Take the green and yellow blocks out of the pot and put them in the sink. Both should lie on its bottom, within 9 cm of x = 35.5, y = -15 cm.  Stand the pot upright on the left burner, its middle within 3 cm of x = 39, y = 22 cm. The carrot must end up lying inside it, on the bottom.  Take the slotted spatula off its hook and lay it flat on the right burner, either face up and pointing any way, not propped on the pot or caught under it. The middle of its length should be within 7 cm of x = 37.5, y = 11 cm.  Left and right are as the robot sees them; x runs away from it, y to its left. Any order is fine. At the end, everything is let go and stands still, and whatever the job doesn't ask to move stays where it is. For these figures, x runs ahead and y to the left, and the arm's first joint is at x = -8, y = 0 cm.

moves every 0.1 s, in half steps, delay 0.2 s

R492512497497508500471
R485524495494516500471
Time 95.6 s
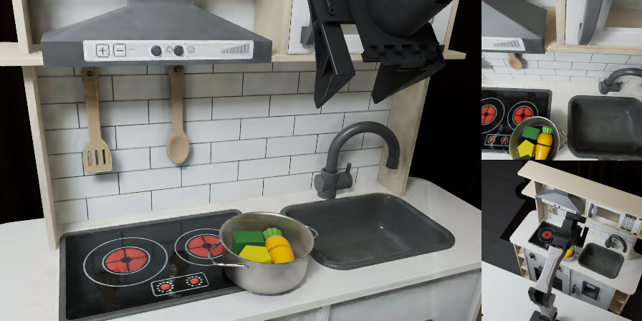C523 R534529362471564571592499538074

R473544492489528499486
R469566487483540499507
R468578489479548498500
R471584492477556499500
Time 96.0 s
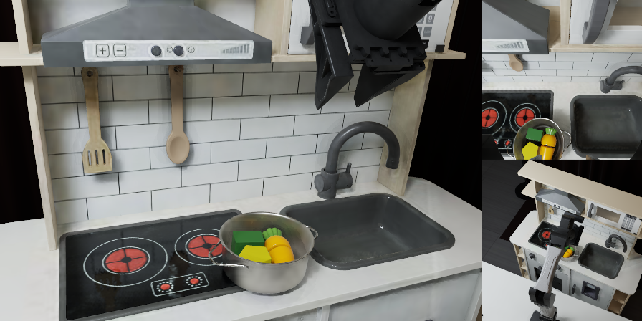C523 R531530361474564572594500534047

R472590493475558496500
R472596493476558495500
R468590494479558495500
R468584491480558496500
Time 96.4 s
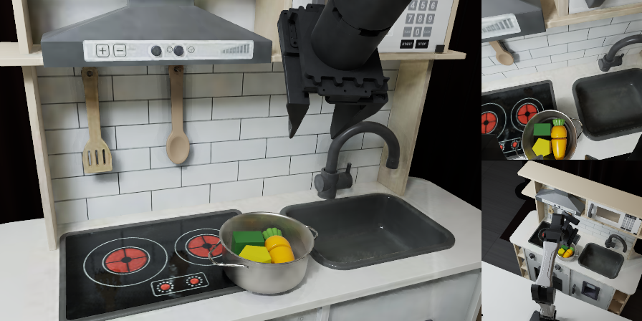C523 R524539358489571570599503512045

R466578493483558499500
R462566497489558502500
R459566497491554502500
R455574498491552502500
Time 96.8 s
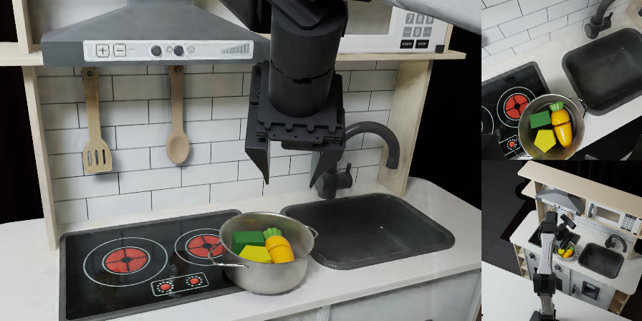C523 R519552356509580560599498487045

R462572500496536501500
R472568502499522501500
R486546499500512500500
R500536494497508494500
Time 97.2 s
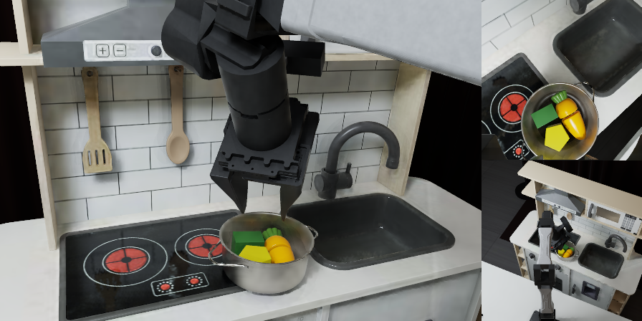C523 R512562355520582553594499467045

R503524494497504494500
R503524494496502493500
R502524493496502493500
R502524493496502493500
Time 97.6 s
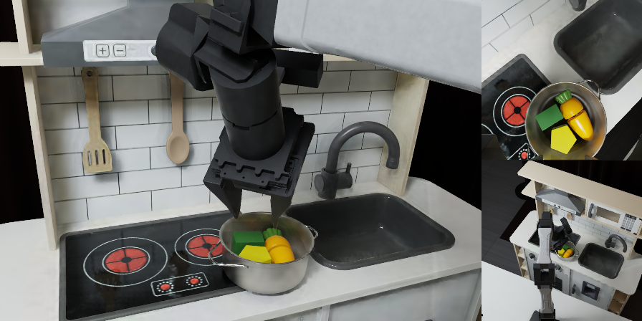C523 R511564356520582553593501463045

R502522496496502493500
R500516497497500494500
R501512499
R501508499
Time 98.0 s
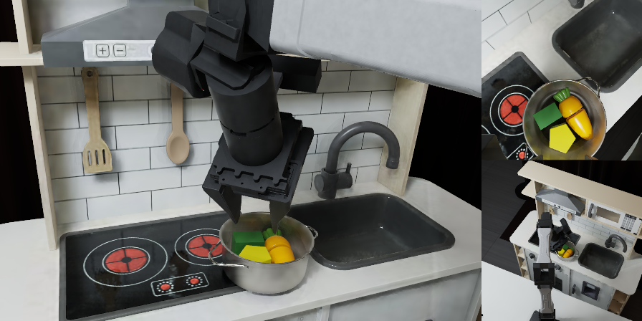C523 R511565355522582553593500463045

hold
hold
hold
hold
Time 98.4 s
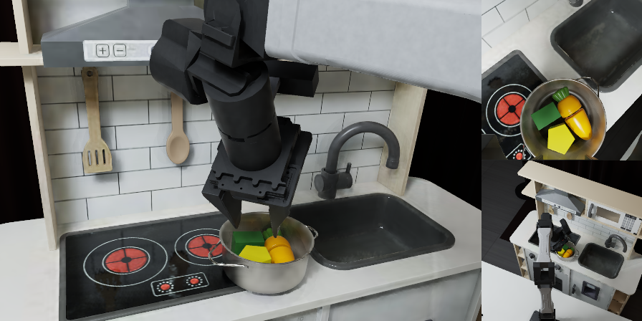C523 R511567355523582552593498463045

hold
R505512506499502501500
R511526515499506501500
R512538519
R513544520
R513544518
R513540515
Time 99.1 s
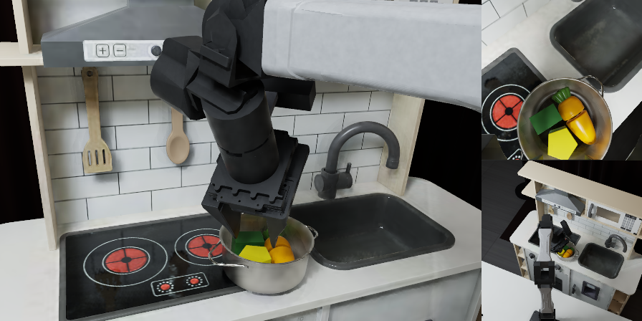C523 R511572357524582552592498461045

R509526510
R507516507
R504504504
R504500502
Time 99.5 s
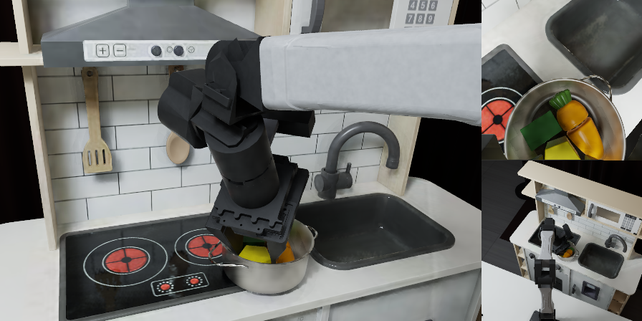C523 R513579359525582551592497460045

R504498502
R504498502
R504498502
hold
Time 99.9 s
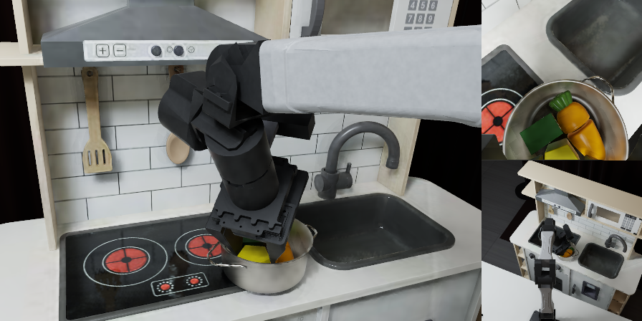C523 R512580359525582552592498460045

R501496499
R499494499
R499494499
R499494499
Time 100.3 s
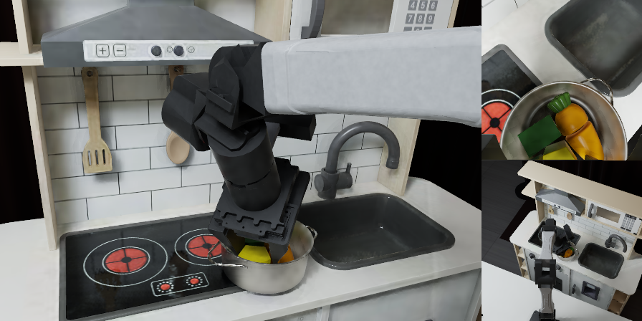C523 R513581359525582551592497460045

R499494499
R499494499
R499494499
R500494500
R500494500
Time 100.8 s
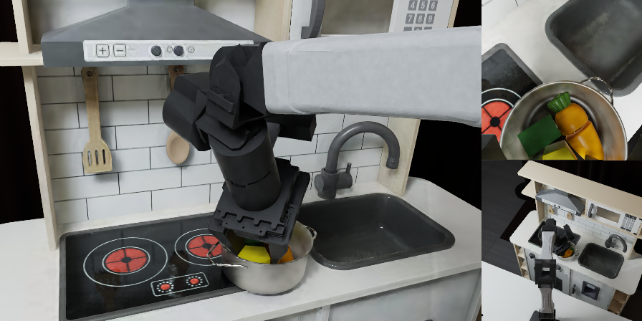C523 R513581359524583550592497460045

R501494501503498500460
R501496501501500499460
R501498501501500499465
R501498501501500499465
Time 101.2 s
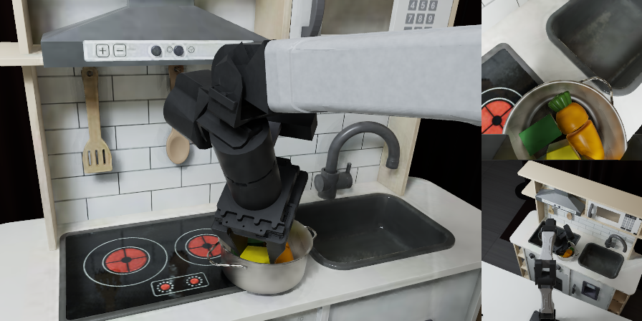C523 R513580359523583551592498461036

R501498501501500499465
R494478508504500502490
R489458515508500506490
R489436515508500506490
R491424514508500506490
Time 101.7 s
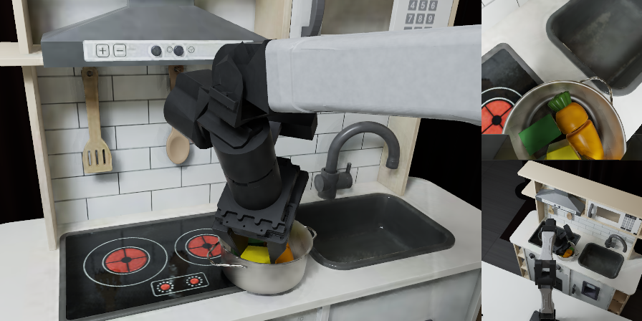C523 R513580359523583551592498461035

R494422508504500502490
R497428506
R495448507500500497490
R497476508497500494490
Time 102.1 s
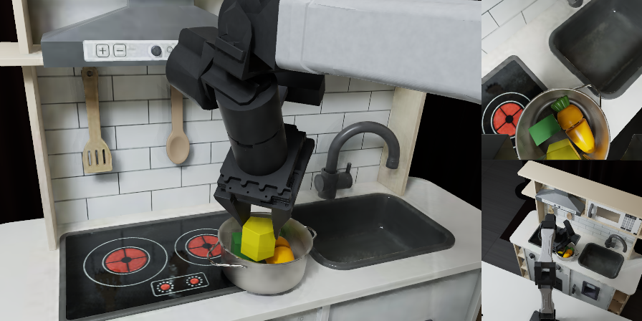C523 R513567359521582552592501461035

R495500510496500493490
R492510512497500494490
R492512512
R494510511
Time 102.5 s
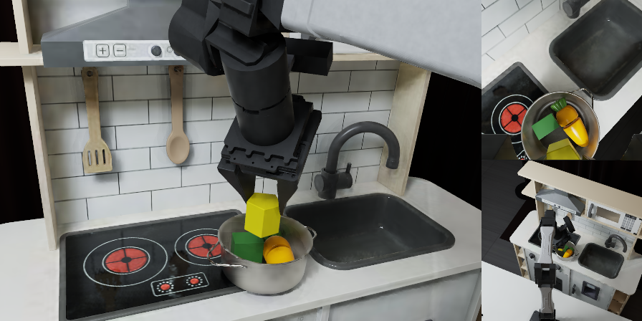C523 R514561358522582552592501461035

R494510511
R494510511
R494508508
R497504506
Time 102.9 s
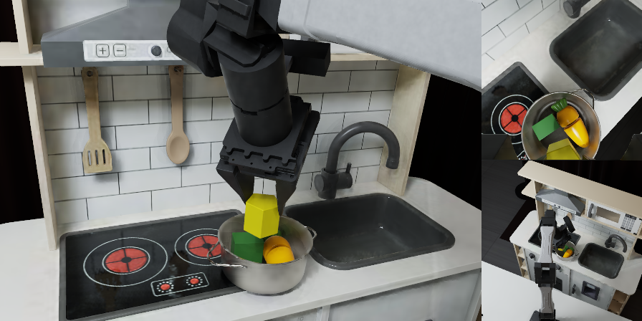C523 R513561359522582552592500461035

hold
hold
hold
hold
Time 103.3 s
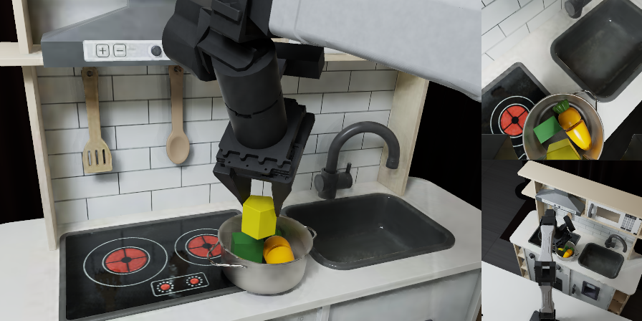C523 R513562360523582552592499461035

hold
R522498512503496500490
R546496523506490500490
R582494536510482502490
R614484536510476502490
R624482535510470502490
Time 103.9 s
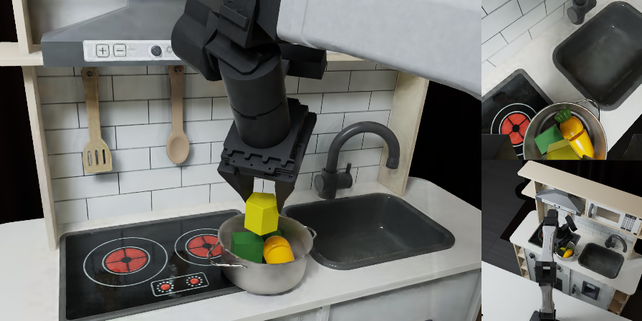C523 R515563364522581555593501463035

R620490534508464500490
R610514532504460496490
R603534533499458496490
R593550534496458496490
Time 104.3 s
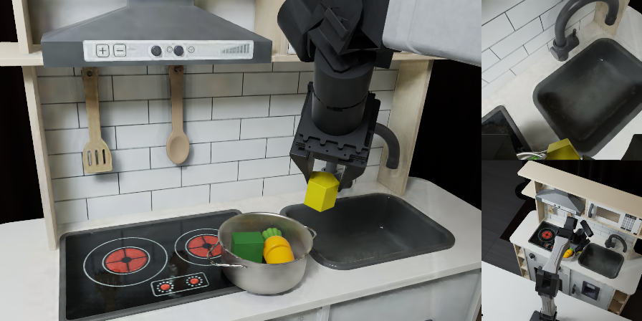C523 R536560375515575565595507469035

R588554537494458497490
R575564537494458497490
R565576544492460497490
R542610543480464496490
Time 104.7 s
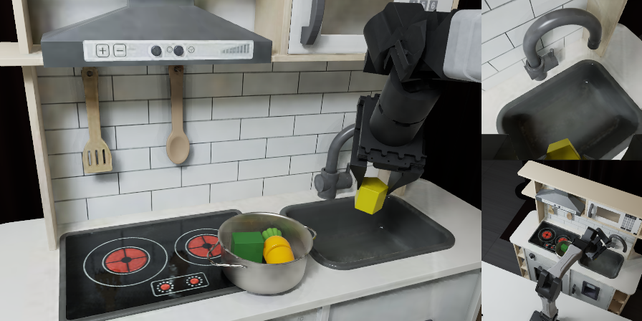C523 R556566385509573567598505481035

R525632539473468495490
R505634536472474496490
R496618534478480496490
R492582529489486499490
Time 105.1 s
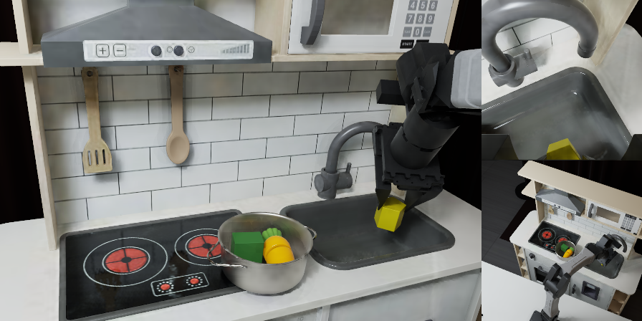C523 R566582394504579561600500493035

R493548531501492501490
R492512524506494503490
R491502511504496504490
R491502505
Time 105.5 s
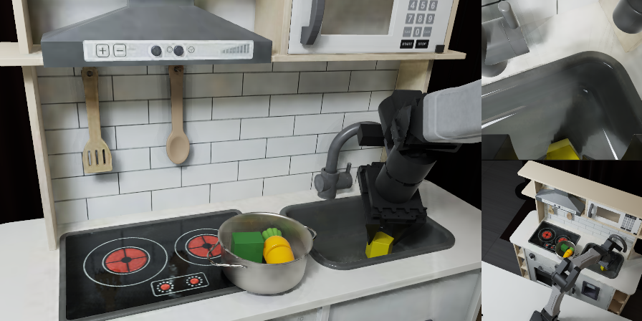C523 R566597398502584554600498499035

R491500505
R491500505
R493500504
R494500505
R496500504
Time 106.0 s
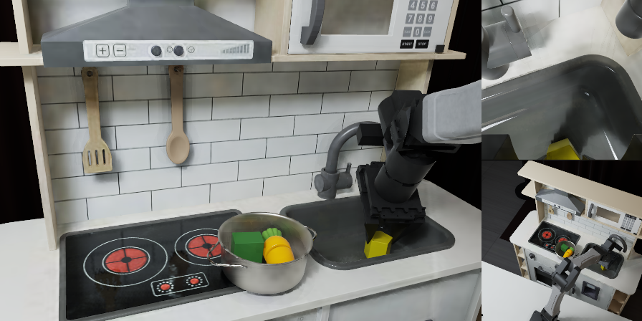C523 R566597398501584555600498500035

hold
hold
hold
hold
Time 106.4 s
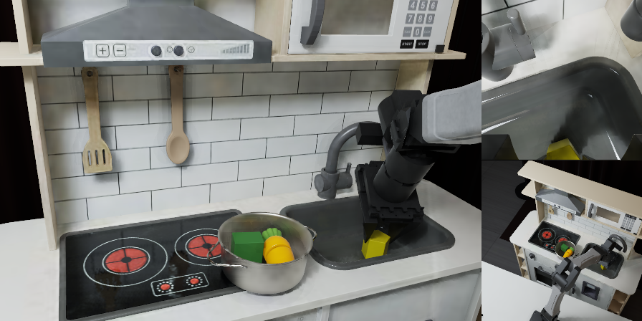C523 R565597399500583555600500501035

R500500500501500499523
R500500500501500499523
R501502499499500499522
R502502496
R502502496
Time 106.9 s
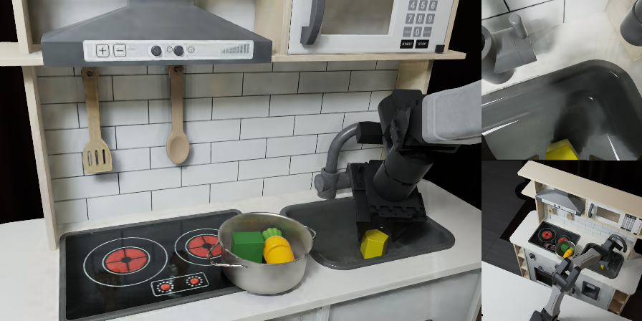C523 R565597400500583556600500501057

R502502496
R502502496
R500462503503500500500
R499424511508500500500
R500406500514486501500
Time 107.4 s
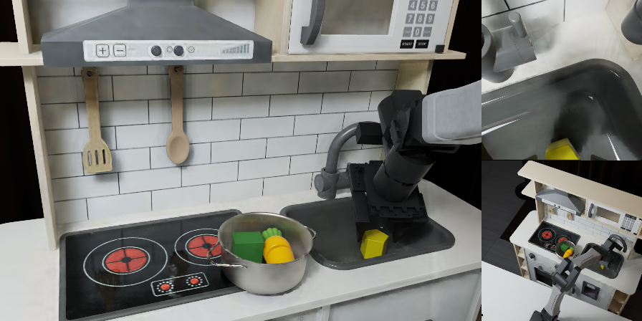C523 R565597399500583555600500501058

R501402483517470501500
R499414457513458502500
R497416452515450502500
R484430447514446503482
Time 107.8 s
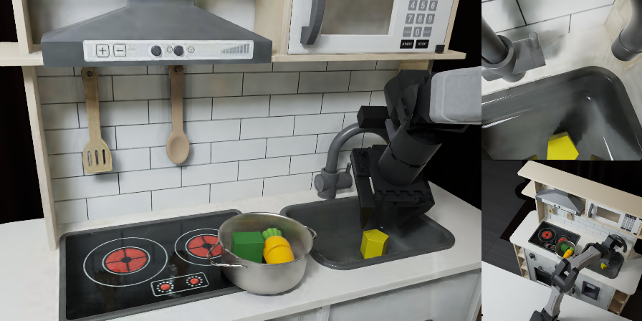C523 R565588398496583556600499508058

R473448441511444503482
R460462442508442503495
R453466445508442503500
R447464448508442503500
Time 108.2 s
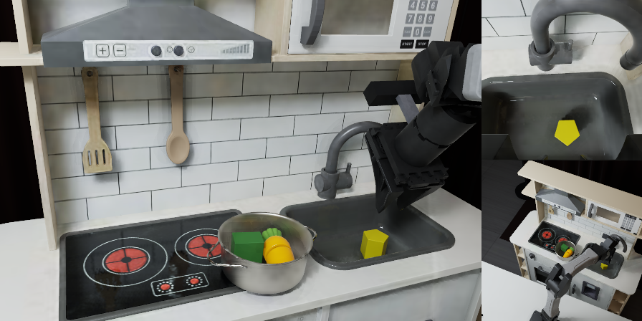C523 R564578391481579557595500533038

R443462449510444505500
R439460451511442503500
R433456453513442505500
R432450459515442505500
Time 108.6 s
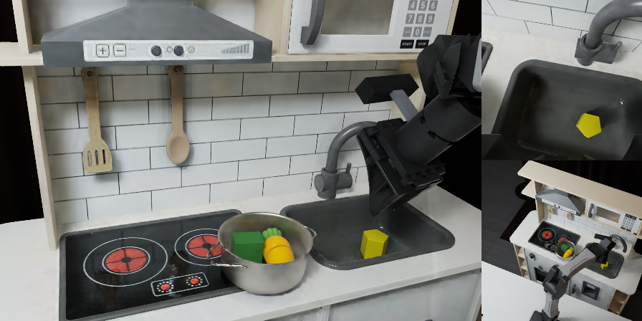C523 R558575384465579550583501556041

R434440466520442507500
R433436472522442507500
R432438473525442507500
R432448473524444508500
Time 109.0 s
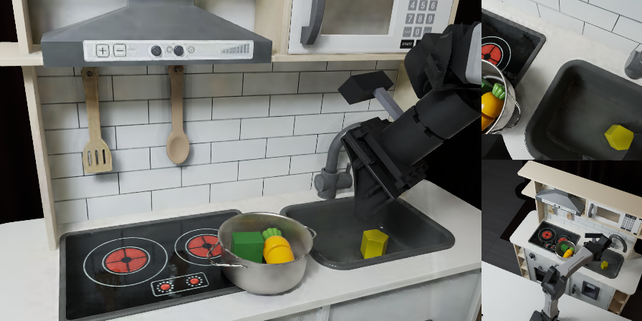C523 R549572377451578538564504577041

R431456471522444507500
R432460473521444508500
R429466476520444507500
R429474478518444508500
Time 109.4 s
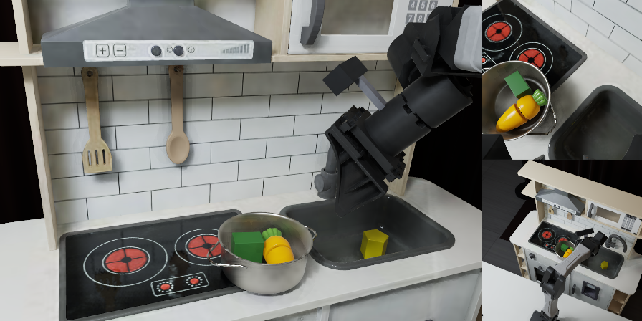C523 R540568373439575527540500591041

R429486478517444506500
R429498478514446506500
R427502480514448506500
R434512487511460506500
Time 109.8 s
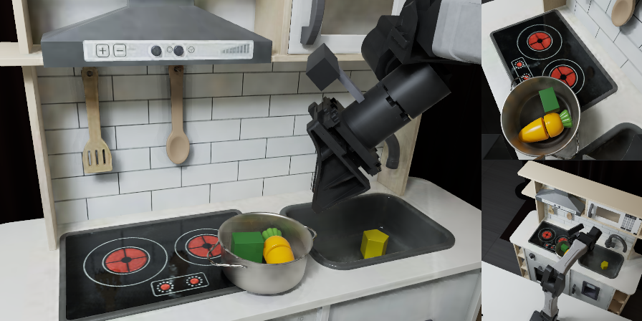C523 R529565369432572513514495599041

R445524493510472505500
R466518496506486503500
R483514494501492501500
R492516488
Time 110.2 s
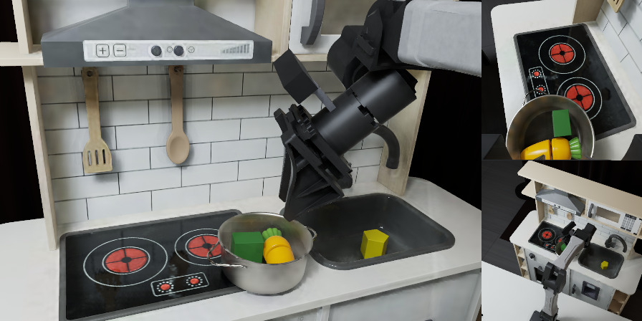C523 R520566368429570503494489599041

R493514490
R493514490
R493514490
R495512491
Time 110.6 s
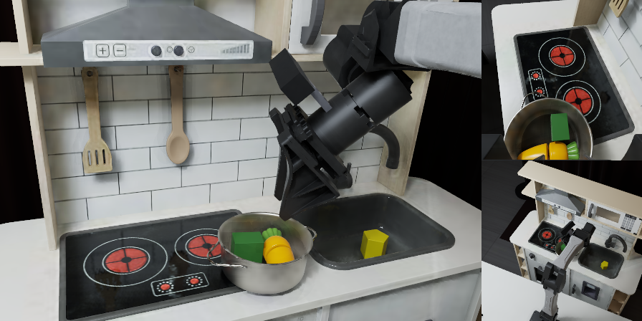C523 R519567368428570503493488599041

R497508494
R499502499
hold
hold
